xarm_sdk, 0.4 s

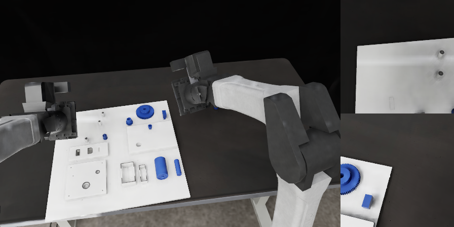R 455 -129 101, 69 19 -70, 27 -96 0, 41. L 424 231 80, 71 -4 -70, -5 -100 0, 37. Camera -117 0 707, 68 -9 -73, -14 -99 -1
right.set_servo_cartesian([454.8, -128.6, 100.9, 179.8, -45.4, 15.6])
right.set_gripper_position(469)
left.set_servo_cartesian([424.2, 231.2, 80.2, 179.8, -45.2, -2.9])
left.set_gripper_position(420)

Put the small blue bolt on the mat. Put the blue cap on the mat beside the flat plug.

right.set_servo_cartesian([405.6, -42.9, 96.2, 180.5, -44.8, 26.6])
right.set_gripper_position(468)
left.set_servo_cartesian([391.4, 152.3, 86.4, 180.2, -45.2, -14.2])
left.set_gripper_position(415)
